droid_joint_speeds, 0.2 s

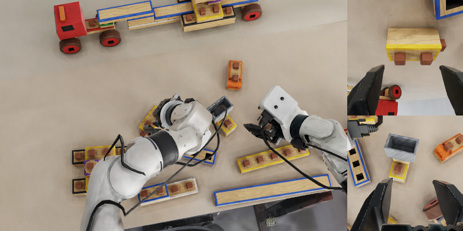R joints -45 -88 41 -7 70 30 30, 321 -178 107, 46 52 -71, 74 -67 -1, 47. L joints -106 7 -110 32 -4 31 -74, 357 27 60, 32 38 -87, -76 65 0, 61. Camera 70 17 929, 31 -3 -95, -10 -100 0

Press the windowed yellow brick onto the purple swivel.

[0.00, 0.00, 0.00, 0.00, 0.00, 0.00, 0.00, 0.41, -0.15, 0.03, 0.05, -0.08, -0.04, 0.01, -0.10, 0.24]
